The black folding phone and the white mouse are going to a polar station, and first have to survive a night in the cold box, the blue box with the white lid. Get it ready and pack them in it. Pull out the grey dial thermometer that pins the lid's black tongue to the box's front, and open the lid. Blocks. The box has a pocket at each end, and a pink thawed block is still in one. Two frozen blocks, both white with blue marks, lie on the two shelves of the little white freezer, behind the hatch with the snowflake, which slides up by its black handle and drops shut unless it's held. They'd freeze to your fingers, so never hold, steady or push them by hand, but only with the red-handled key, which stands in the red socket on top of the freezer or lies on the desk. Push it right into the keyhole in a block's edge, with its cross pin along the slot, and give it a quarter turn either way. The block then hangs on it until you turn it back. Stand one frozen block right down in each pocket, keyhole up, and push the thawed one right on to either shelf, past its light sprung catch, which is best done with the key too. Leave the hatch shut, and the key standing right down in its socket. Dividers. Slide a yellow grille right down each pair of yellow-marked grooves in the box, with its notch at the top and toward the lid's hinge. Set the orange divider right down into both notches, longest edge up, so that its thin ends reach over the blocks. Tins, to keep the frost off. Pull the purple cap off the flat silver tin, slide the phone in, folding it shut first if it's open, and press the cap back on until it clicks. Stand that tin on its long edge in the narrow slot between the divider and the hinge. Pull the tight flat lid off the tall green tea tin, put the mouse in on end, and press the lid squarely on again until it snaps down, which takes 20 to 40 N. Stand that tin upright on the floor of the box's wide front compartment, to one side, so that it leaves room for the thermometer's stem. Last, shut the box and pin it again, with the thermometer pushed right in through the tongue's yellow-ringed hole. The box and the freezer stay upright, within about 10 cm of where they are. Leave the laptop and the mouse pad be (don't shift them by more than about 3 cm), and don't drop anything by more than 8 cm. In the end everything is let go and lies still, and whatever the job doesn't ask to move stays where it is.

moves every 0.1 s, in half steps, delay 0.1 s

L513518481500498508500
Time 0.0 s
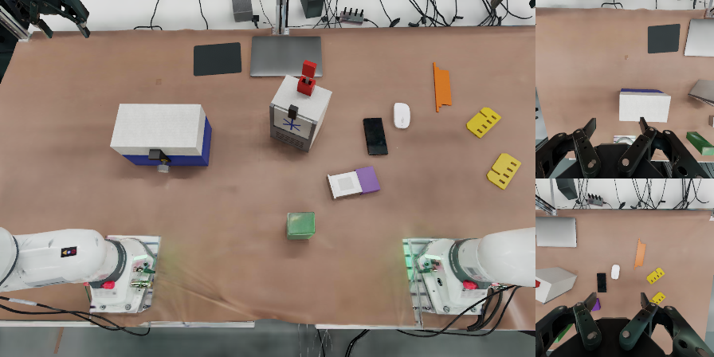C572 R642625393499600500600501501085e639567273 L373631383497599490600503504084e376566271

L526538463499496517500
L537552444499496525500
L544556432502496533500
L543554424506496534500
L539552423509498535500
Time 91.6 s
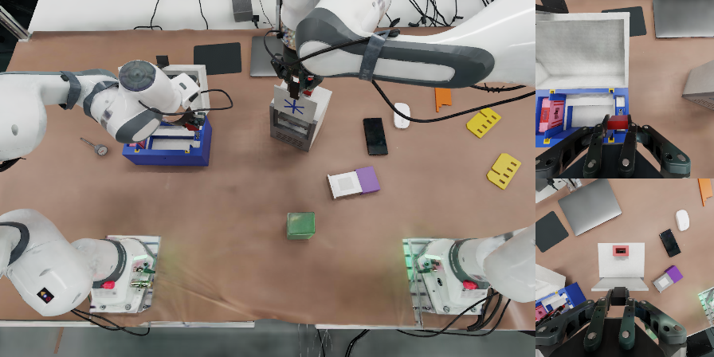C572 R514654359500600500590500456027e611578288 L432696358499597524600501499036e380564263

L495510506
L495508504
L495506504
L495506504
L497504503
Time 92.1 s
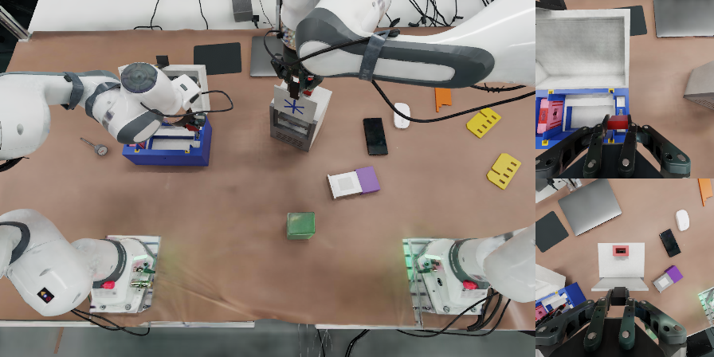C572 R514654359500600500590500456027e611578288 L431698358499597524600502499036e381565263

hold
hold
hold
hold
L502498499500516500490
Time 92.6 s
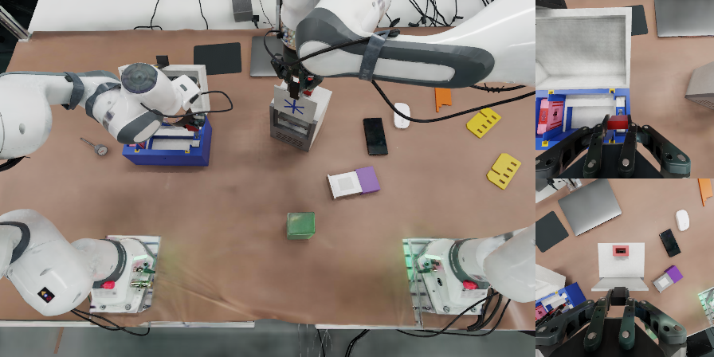C572 R514654359500600500590500456027e611578288 L431698359498597524600502499036e381565264

L502500499500532500490
L502500499500546500490
L499502498499552498490
L499500498501554496490
L499500496501556496490
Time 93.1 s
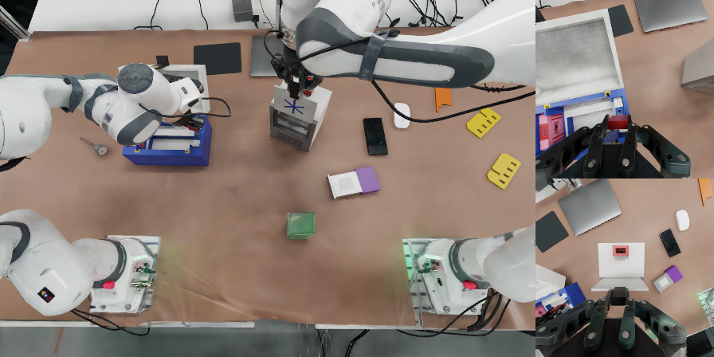C572 R514654359500600500590500456027e611578288 L431698359502597525597504477036e381565264

L498498494501556496490
L500498492499556498490
L499498490499556498490
L498498488501556496490
L498498488501556496490
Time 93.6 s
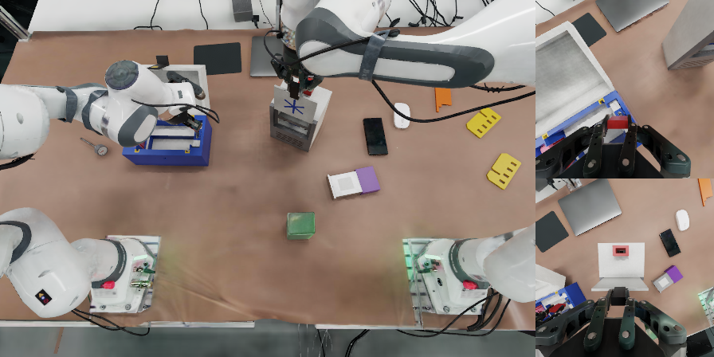C572 R514654359500600500590500456027e611578288 L432698360511597523583504444036e380565264

L496498489501556496490
L496498489501556496490
L497498490501556496490
L497498490499556496490
L497498490497558497490
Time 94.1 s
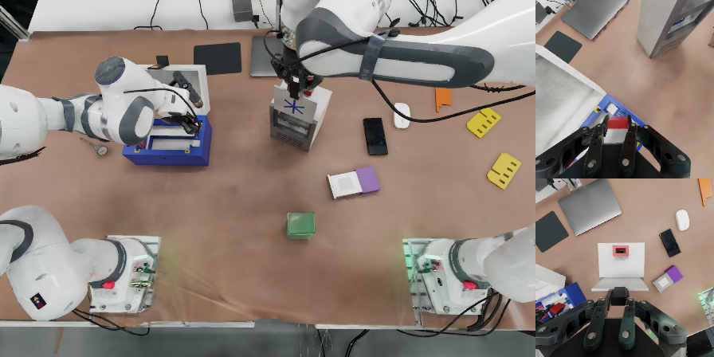C572 R514654359500600500590500456027e611578288 L432698360519596519559504419036e380565265

L498498492496558495490
L500498494496558495490
L503498495496556495490
L505498496496556495490
L507500496496556495490
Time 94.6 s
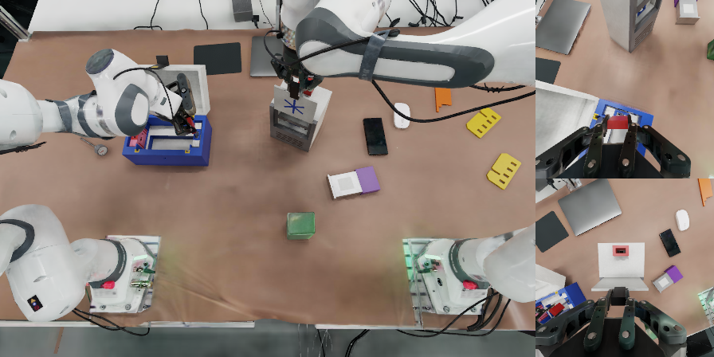C572 R514654359500600500590500456027e611578288 L431698359525596511527504404036e379565266

L507502496496556495490
L508502498497540497490
L508502498495524497490
L508504498495512497490
L508502498496508495490
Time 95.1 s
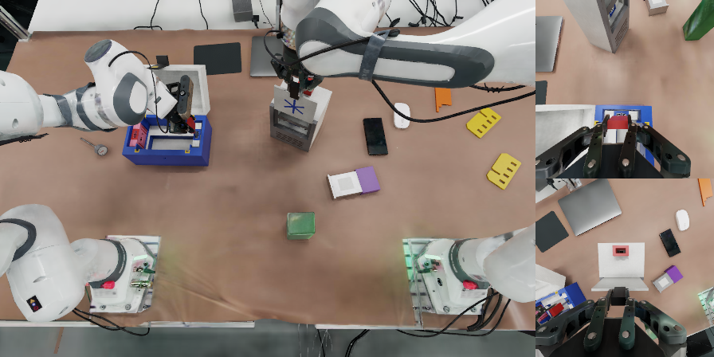C572 R514654359500600500590500456027e611578288 L431698359527596504502504400036e380565267

L508502498496506495490
L507502496496506495490
L508500498497504497490
L508500498
L508500498
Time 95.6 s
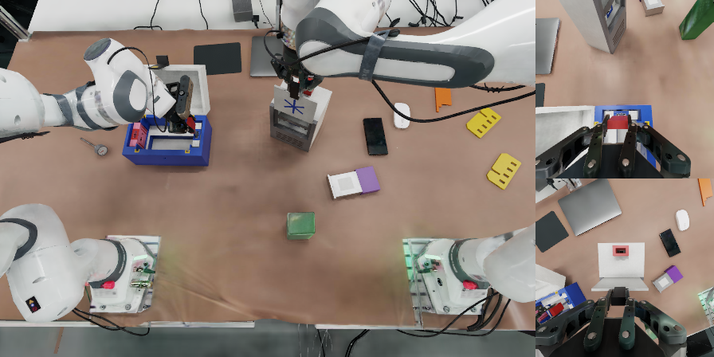C572 R514654359500600500590500456027e611578288 L431698359528596503499503400036e381565268

L508498498
L507498496
L505498496
L503498497
hold
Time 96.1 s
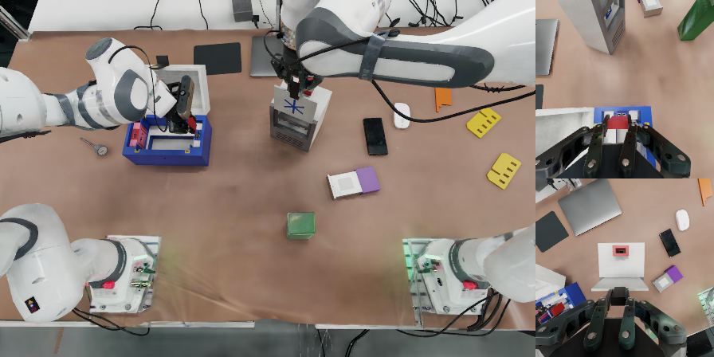C572 R514654359500600500590500456027e611578288 L431698358529596502498503400036e381565268

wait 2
L500482500
L500466500
L500448500
L499434498
L497410497
L495392497
